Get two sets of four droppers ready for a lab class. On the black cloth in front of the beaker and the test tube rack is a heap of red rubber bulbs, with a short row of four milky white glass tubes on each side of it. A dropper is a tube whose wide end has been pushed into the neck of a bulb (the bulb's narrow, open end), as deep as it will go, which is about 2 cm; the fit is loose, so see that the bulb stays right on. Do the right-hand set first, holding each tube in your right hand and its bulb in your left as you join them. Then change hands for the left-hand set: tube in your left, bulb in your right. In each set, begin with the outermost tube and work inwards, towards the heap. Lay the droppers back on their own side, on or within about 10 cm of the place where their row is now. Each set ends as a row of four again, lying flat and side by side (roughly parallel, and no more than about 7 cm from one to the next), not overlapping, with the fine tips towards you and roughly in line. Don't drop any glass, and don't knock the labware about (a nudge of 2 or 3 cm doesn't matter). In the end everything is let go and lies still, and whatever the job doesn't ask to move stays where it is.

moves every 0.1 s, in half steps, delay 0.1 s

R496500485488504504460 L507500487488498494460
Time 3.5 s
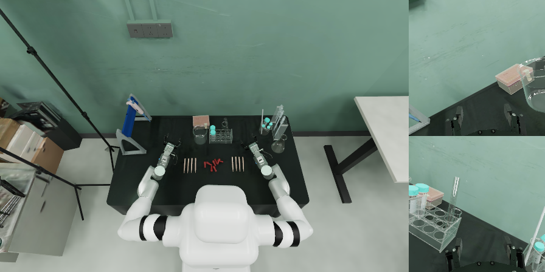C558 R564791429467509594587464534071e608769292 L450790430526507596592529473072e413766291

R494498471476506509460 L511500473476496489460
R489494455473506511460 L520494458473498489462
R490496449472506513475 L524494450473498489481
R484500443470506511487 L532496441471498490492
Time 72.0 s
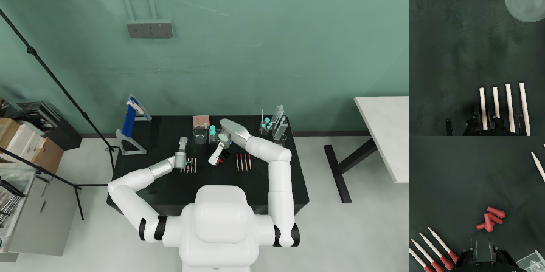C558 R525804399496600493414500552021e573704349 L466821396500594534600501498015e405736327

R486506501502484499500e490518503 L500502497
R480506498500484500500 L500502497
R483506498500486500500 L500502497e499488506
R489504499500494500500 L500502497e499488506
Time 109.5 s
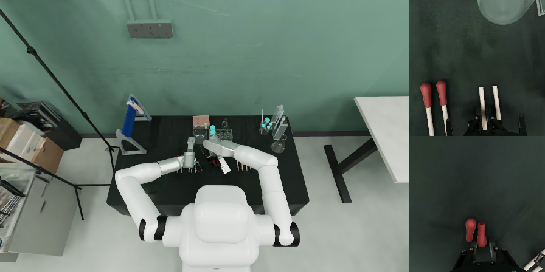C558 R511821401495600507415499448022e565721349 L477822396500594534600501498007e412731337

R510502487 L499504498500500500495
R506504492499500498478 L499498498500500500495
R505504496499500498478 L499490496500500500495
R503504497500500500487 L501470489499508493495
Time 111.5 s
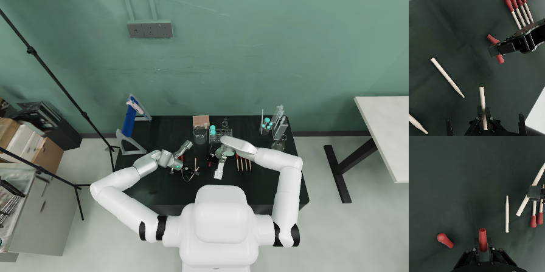C558 R505808393461591509409460511013e591718345 L484808375559581501571449451005e394722322

R494502489501532520490 L508500478489520486495
R494502487504530520490 L513502481487520487495
R494502487504530520490 L518502488487520487495
R493502485505532519490 L512504496494512492495
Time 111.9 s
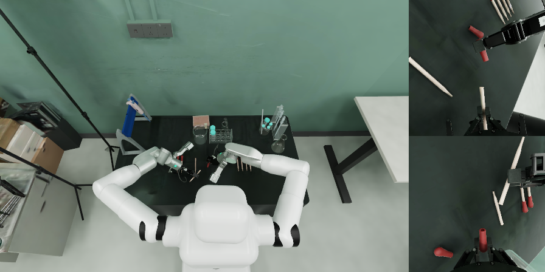C558 R503808392451584522421447530013e599722342 L486807370566573485557438447005e396723325

R491502486506532521490 L503502500
R489502480508530519490 L498500501
R492504481508528516490
R490504482504516512490
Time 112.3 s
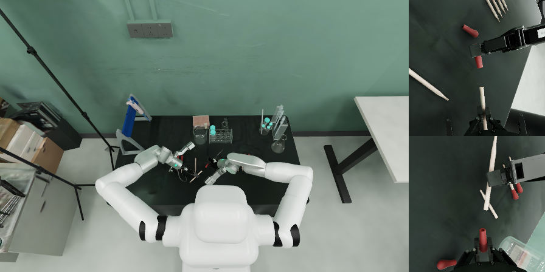C558 R502808390447576539438435543013e605728337 L487808370567572482554435446005e398723327

R493504485502512509490
R494500492506516508490
R489502486506516508490
R486502483505514509490
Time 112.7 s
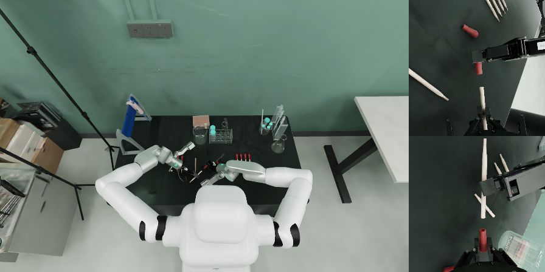C558 R500808389448571548447429547013e606732335 L487808370567572482554436446005e398723327

R490500488502508506490
R495502491
hold
hold
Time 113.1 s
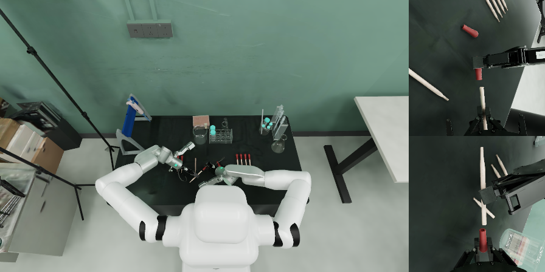C558 R499809387448568552452427548013e605735334 L487808370567572482554436446005e398723327

R497496500
R497496500
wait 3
R496498495
R495498491
R494498489
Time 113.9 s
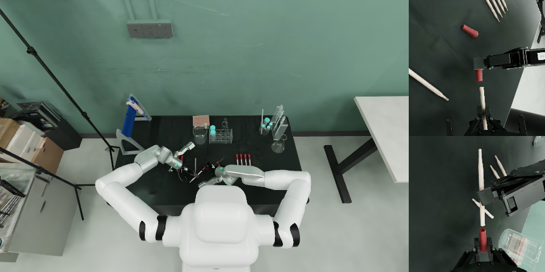C558 R499808386448568552452427548013e605735334 L487808370567572482554436446005e398723327

R494500492
R495502494
R496502495
R499502496
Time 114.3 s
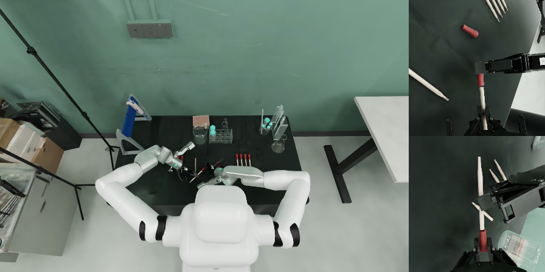C558 R497808385448568552452427548013e605735335 L487808370567572482554436446005e398723327

R499502496
R499502496
R497502497
R497502497
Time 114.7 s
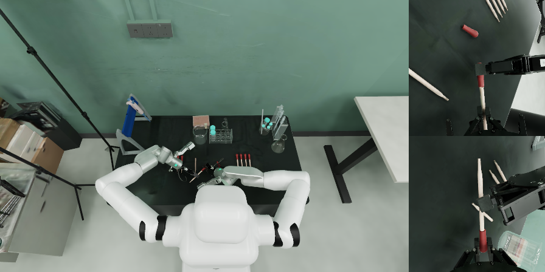C558 R497808385448568552452427548013e604736335 L487808370567572482554436446005e398723327

R499502496
R498502494
R494502492
R491502489
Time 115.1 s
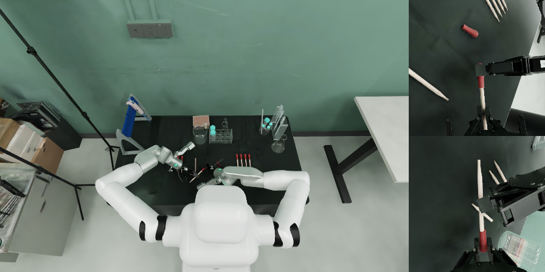C558 R497808385449568552452427548013e604736335 L487808370567572482554436446005e398723327

R489502486
R490502488
R491502489
R491502489
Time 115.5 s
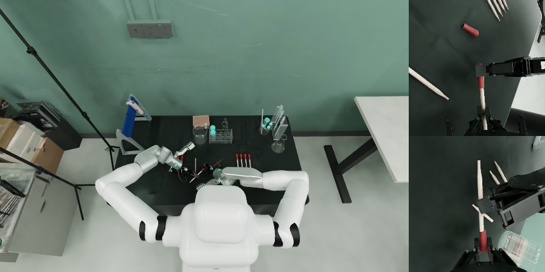C558 R497808384449568553452427548013e603736335 L487808370567572482554436446005e398723327

R491500489
R491500489
R491502489
R494500492
R505502503
R505502503
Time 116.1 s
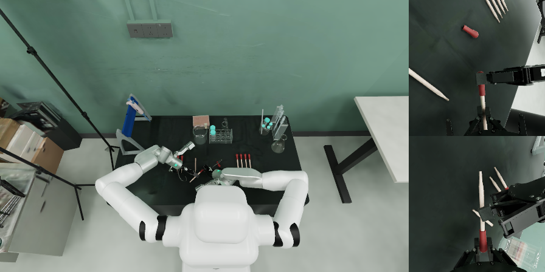C558 R495808382448568552452427548013e603736335 L487808370567572482554436446005e398723327

R505502503
R505500503
R505500503
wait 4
R492502494
R486502486
R482500481
R478500479
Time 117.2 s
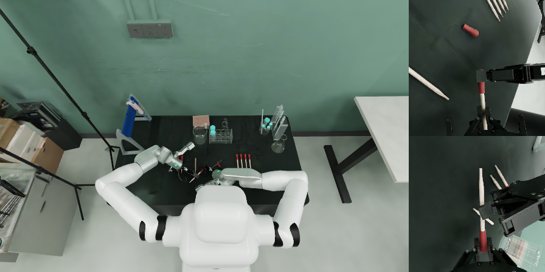C558 R495808382449568553452427549013e603737335 L487808370567572482554436446005e398723327

R483500485
R487500487
R490498488498496501507
R491498489
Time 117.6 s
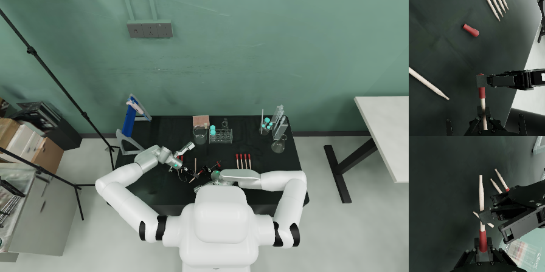C558 R494808381449568553452427549013e602737336 L487808370567572482554436446005e398723327

R491498492
R491500492
R492500494
R495500494500498500515
